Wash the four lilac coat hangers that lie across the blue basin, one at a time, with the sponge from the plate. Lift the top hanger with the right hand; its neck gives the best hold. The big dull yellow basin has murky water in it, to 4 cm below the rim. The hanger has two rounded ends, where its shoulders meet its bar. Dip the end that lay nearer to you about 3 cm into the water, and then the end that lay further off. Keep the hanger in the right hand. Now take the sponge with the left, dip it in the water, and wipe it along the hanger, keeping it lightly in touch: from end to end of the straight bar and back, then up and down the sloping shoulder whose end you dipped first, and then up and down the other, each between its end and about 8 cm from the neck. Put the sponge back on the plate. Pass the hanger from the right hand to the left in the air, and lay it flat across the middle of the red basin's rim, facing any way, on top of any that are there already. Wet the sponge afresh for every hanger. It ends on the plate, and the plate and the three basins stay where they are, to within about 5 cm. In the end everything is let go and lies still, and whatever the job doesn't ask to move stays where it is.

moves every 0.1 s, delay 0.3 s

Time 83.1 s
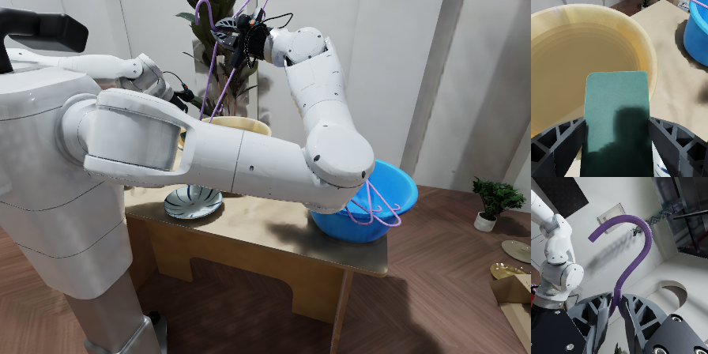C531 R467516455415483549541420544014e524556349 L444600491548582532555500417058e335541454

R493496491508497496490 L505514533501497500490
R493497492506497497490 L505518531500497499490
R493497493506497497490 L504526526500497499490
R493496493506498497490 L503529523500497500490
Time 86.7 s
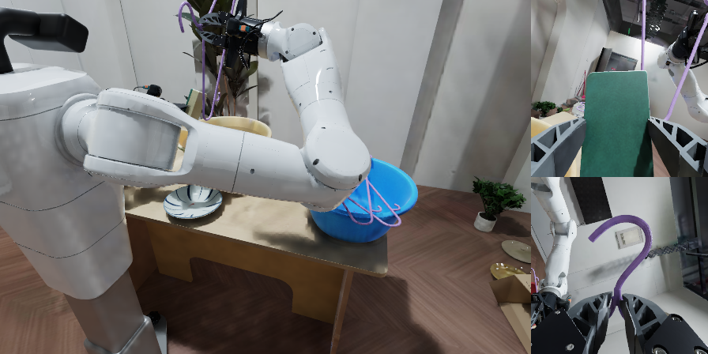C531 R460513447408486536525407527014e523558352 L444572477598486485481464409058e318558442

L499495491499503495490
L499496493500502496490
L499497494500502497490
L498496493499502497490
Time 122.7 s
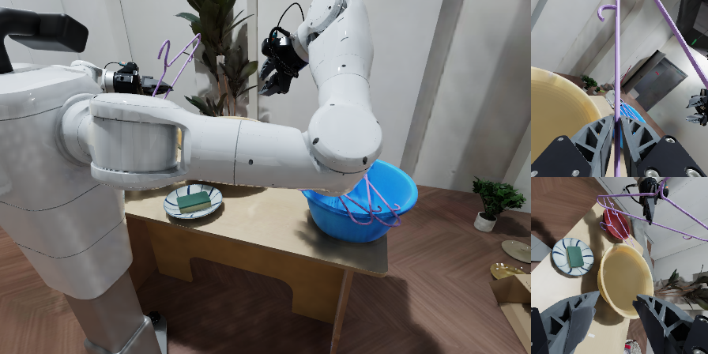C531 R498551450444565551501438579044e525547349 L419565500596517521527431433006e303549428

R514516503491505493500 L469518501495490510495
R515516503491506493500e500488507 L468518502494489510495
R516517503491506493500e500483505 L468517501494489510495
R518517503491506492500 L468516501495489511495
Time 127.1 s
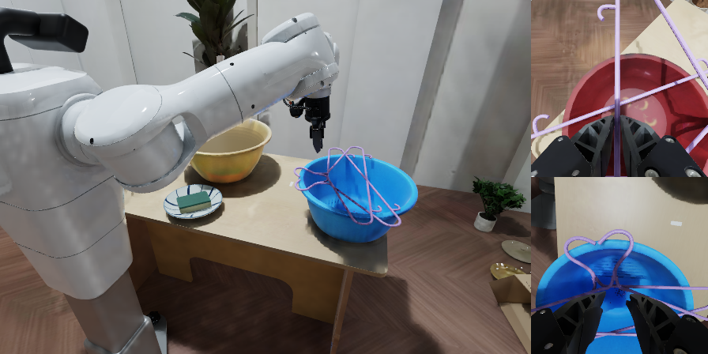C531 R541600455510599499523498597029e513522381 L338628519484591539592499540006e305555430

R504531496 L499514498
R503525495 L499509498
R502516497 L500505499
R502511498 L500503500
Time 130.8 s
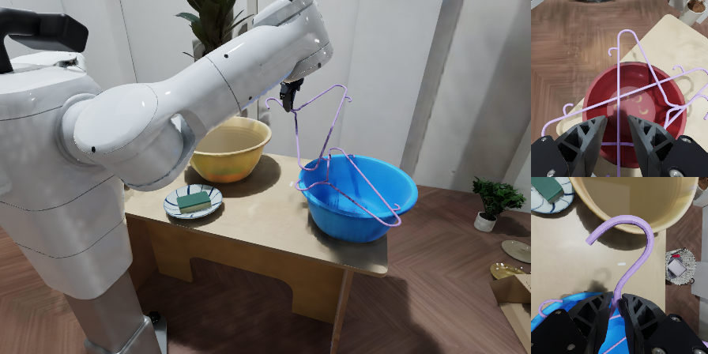C531 R517572479498595532539471587014e509512380 L340606513483591539592500540024e302550427

R481473519508502503490
R484477517506501502490
R488480514505501501490
R492486509504501501490
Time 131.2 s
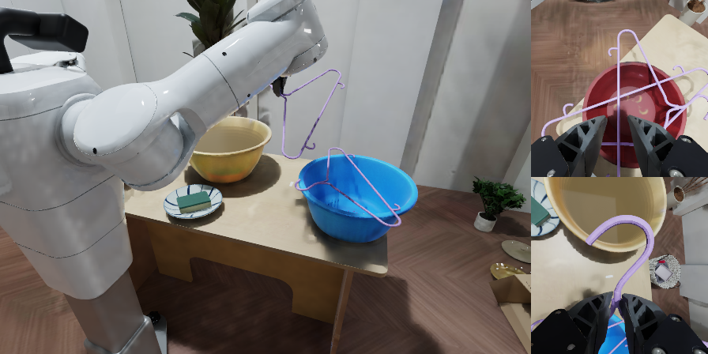C531 R510563486496591541544465583014e508510382 L340606513483591539592500540024e302550427

R494488507504501501490 Le499494500
R494488507503501501490 Le499494500
R494488507503501501490
R494489507
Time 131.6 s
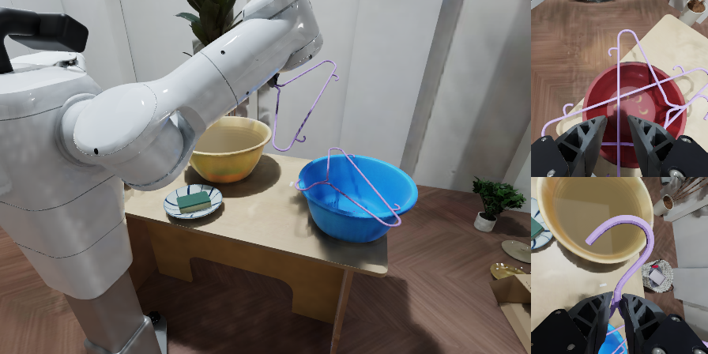C531 R506558490495589546546461580014e506509383 L341606513484591539592500540024e302549427

R495490506503500500490
R494490506503500500490
R495490505503500501490
R495490505
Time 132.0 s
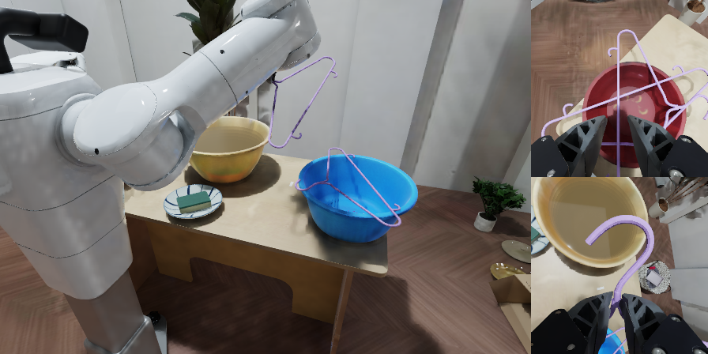C531 R505556492495588548547460579014e505509384 L340606513483591539592500540024e302548427

R497492504
R498495503
R499496502
R499496502
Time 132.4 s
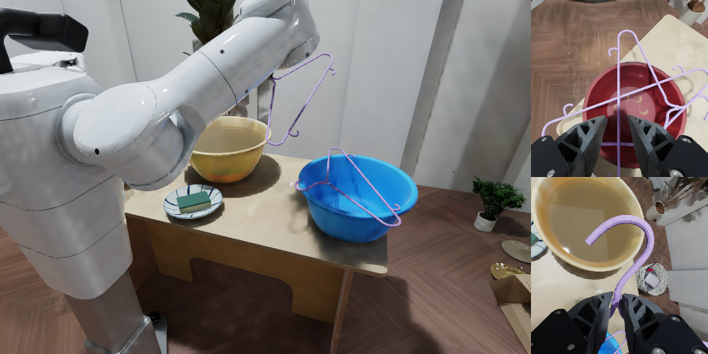C531 R503553493494587549548459578014e505509384 L340606513483591539592500540024e302548427

R498496501
R498496501
R499497501
R500498501
hold
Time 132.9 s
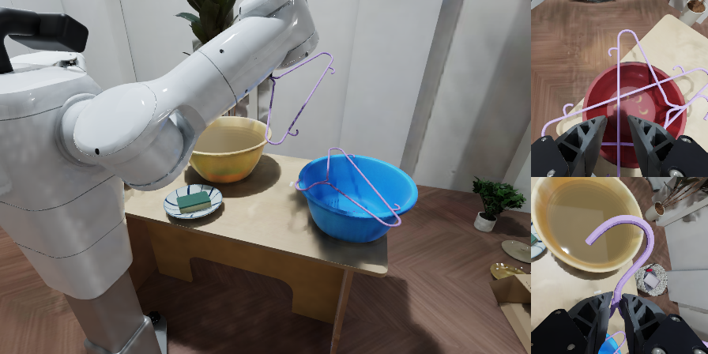C531 R503553494494586550547459578014e505508384 L340606513483591539592500540024e302548427

hold
hold
R489498511506503502490 L513500492500506500540
R479497522511505504490 L526500485500513500540
R477502518509503505490 L527501484500513500540
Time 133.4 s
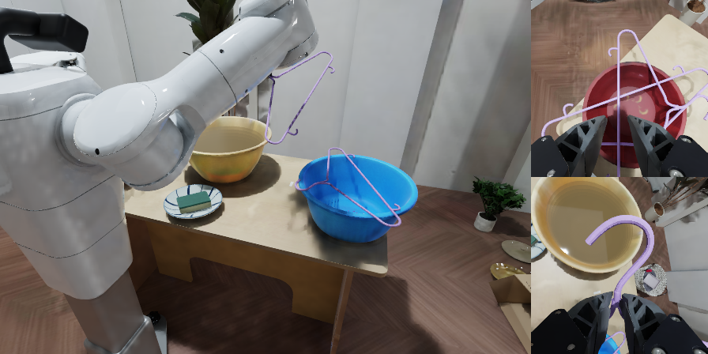C531 R503553494494586550548458578014e505509384 L340606513483591539592500540024e302548427

R478503519509503505490 L525501484500513500522
R476501523511504506490 L528501483500515501510
R475502520509503505490 L526501485500513501500
R476504520509503505490 L526502484500513500500
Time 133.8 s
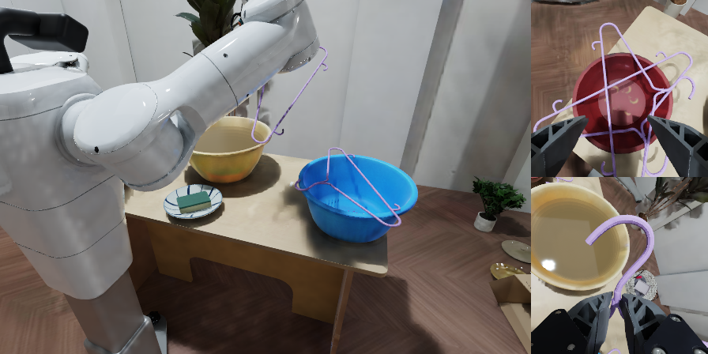C531 R495550503494577564555449566014e506511385 L350605508491591541597499523076e301548426

R474503523511504506490 L529502483500515500500
R474506520509503505490 L526502484499513501500
R474510520509503505490 L526502484499513501500
R473511523510503506490e498527515 L528502483500514500500
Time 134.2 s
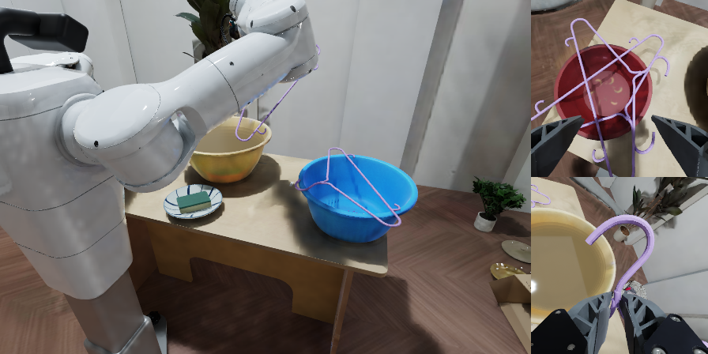C531 R487549512493566575562444555014e506516387 L360605502498590543600499506078e300547425

R473514520508503505490 L527502484500514500500
R476519519508503505490 L526505484500513500500
R476522518508502505490 L527506484500513500500
R478530516506502504490 L528508483499514501500
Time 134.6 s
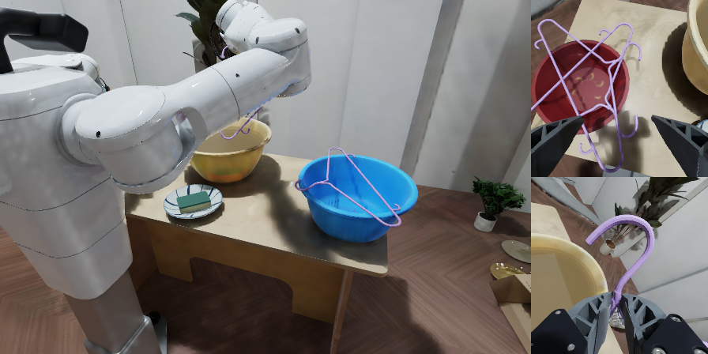C531 R477551522494552585569441541014e506525393 L372606495507591542599500485078e301548426

R480531515505502504490 L528508483500514500500
R482534513504501503490 L527509483500514500500
R486535512504501503490 L527511483499514501500
R489537510503501502490 L528512483499513500500
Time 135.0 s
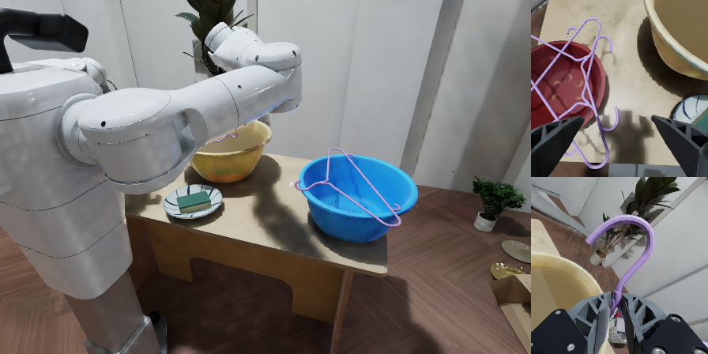C531 R469559529495541591574440531014e503534398 L383608489515590540594500467078e303550429

R491539508502501502490 L527513483500513500500
R493534505 L526514483500514501500
R494530503500501500490 L526515482499513500500
R495506501499501503490e497510502 L524515484499512500500
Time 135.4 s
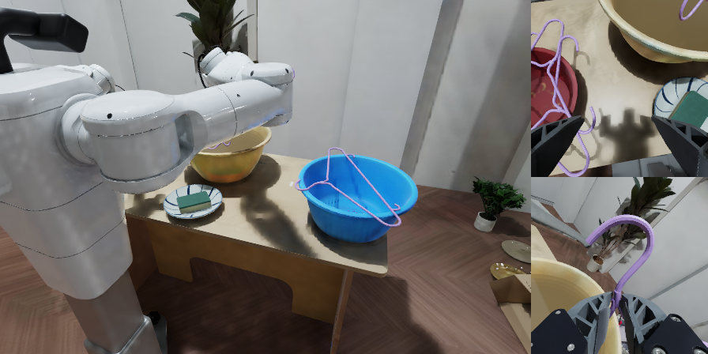C531 R464569534495536593576441527014e500542402 L393611483521590537587500452078e306552431

R494489499497500506490e500502500 L523516484499512501500
R494470499497500510490 L522516485499511500500
R493467498497500512490 L521516487499510500500
R492467498496500515490 L518515488500510501500
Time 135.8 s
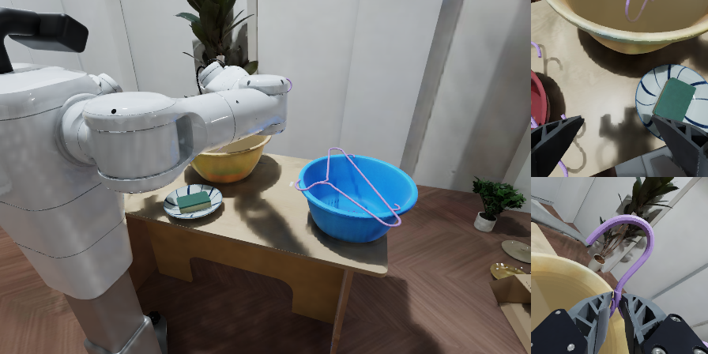C531 R462576535495537593578443526014e498546403 L403617477527590533577500436078e309556435

R491473496495500518490 L518515488500509501500
R491478497495501518490 L517515488499508500500
R489484497494500518490 L516515489499509500500
R488492496494500518490 L514514490499508501500e510500508
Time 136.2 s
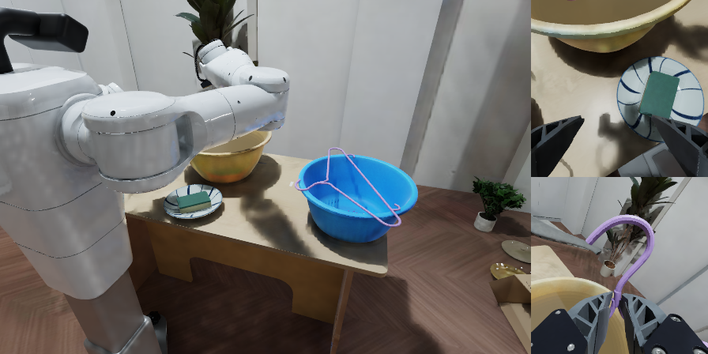C531 R458565534487541590587461530014e498544404 L412622472532590529567500426078e314560438

R489498496494500518490 L514514490499507501500e510498509
R489502496494500518490 L513511493501507500500
R489502497494500519490 L513511493500506500500
R489504497493500519490 L511511493499506501500
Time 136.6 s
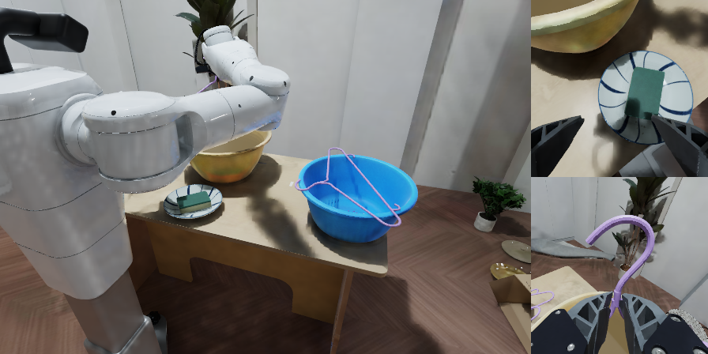C531 R454558532477543587594488531014e497544404 L418628467535591524558499418078e318563441

R489506496493500518490 L511511493500506501500
R489510496494500518490 L510510494500505500500e508496507
R489515496494500518490 L509510493499505500500e508493508
R490523496493500518490 L507508497501504501500
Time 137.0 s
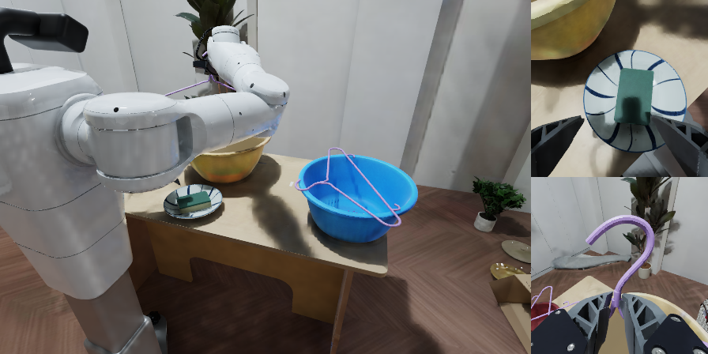C531 R449559531465543583594516531014e496548404 L424631465537591521550500413078e322564443

R489528496493500518490 L507507496501504501500
R490534497494500516490 L507506496500503500500
R492537497495500513490 L506506497500503500500e506493506
R494532497496500510490 L505506497e506491507
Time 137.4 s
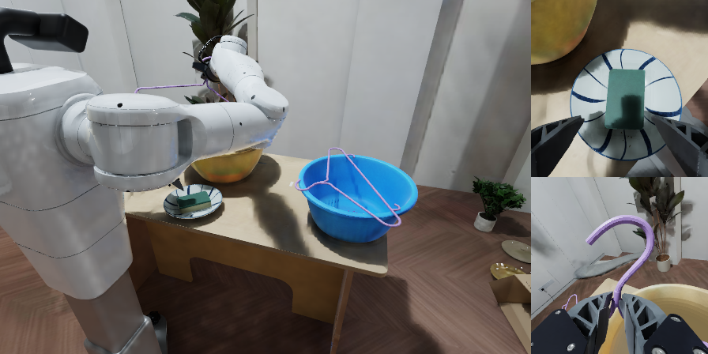C531 R444564529454539580586541529014e496555404 L427635462538591519544500410078e325563445

R496526498497500507490 L504504499500503501500
R498501499499500502490 L502502499
R501480500500500498490
R501463501502500496490
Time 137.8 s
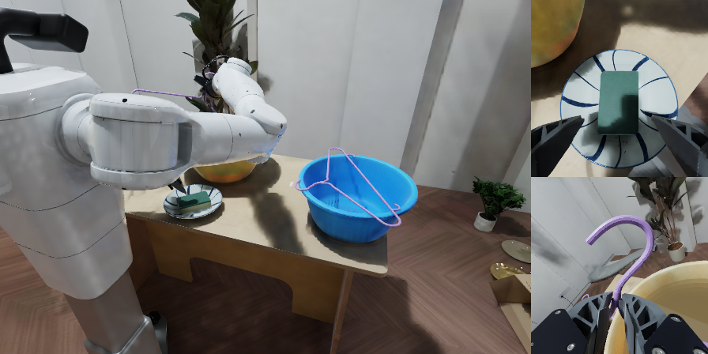C531 R442576528448536578578557526014e495562403 L430637461539591517540500409078e327561447

R502460501503500496490e499487505 Le502490504
R500463501502499497490e498487505 Le503488505
R500469501502500498490
R501475501502500497490
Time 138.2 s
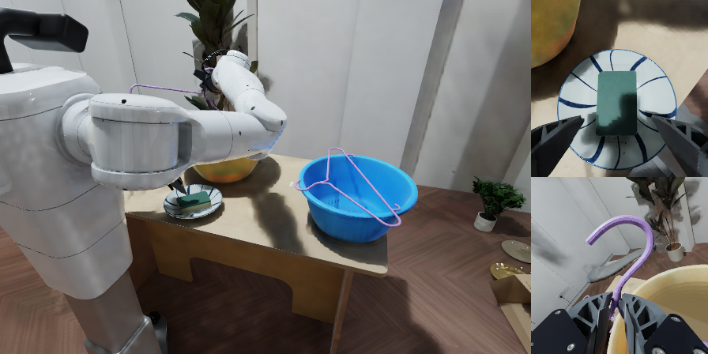C531 R442569528449537578580554526014e495560404 L430637460539591516539499408078e328561448

R500486500
R501488500
R501490500 Le502490504
R501488501501500499490 Le503489504
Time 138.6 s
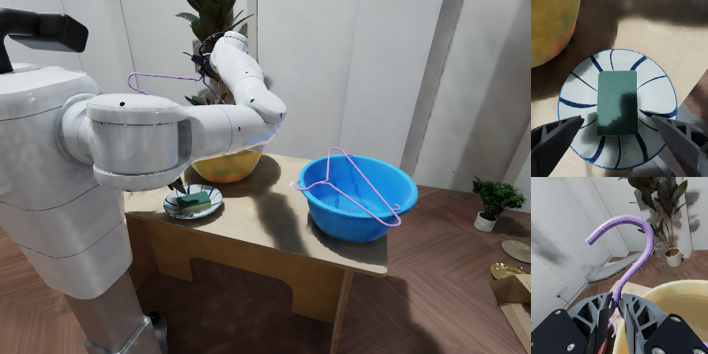C531 R443558528450538578582551527014e494555405 L430637461539591516539500408078e328558449

R500490500e502488501
R500492500e503488500
R503493500500501498490
R503493501
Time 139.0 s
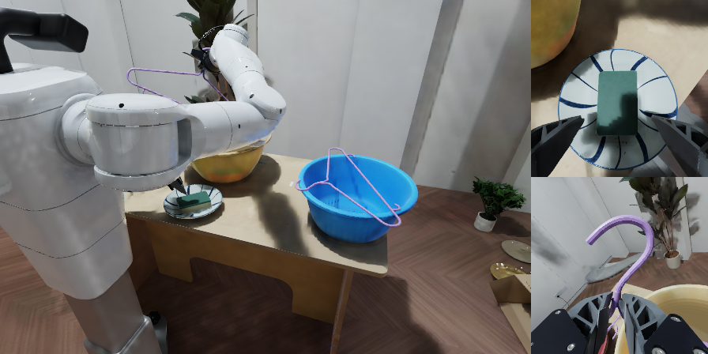C531 R443554529450537578582550528014e494553406 L430637461539591516539500408078e329556449

R502493500500500498490
R500496500 Le502492503
Le502492503
hold
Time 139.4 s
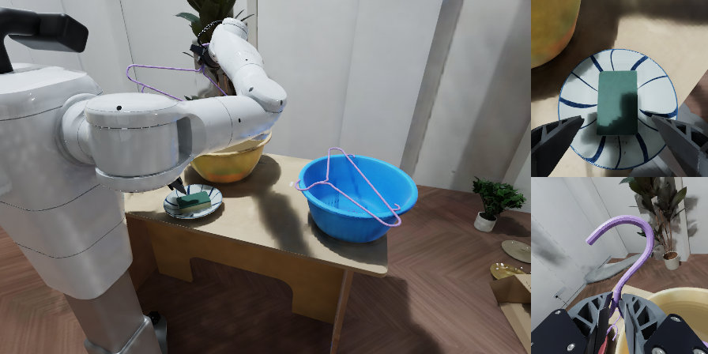C531 R444550529452538579583548527014e495549406 L430637461539591516539500408078e329556450

hold
hold
hold
hold
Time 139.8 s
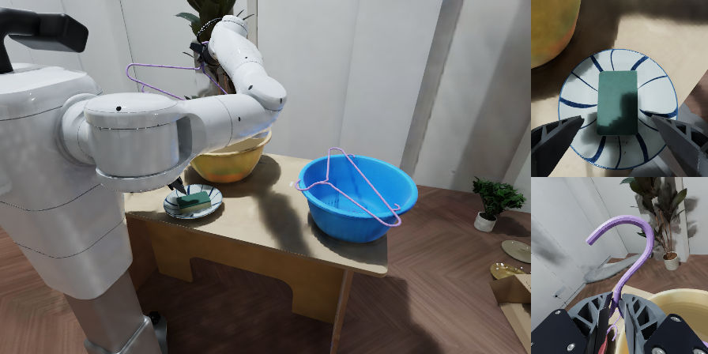C531 R443550529452538579583548528014e494549406 L430637461539591516539500408078e329554450

hold
hold
hold
R507496492503499499490 L504510502501500498500
R513492484506497497490 L507521504502500496500
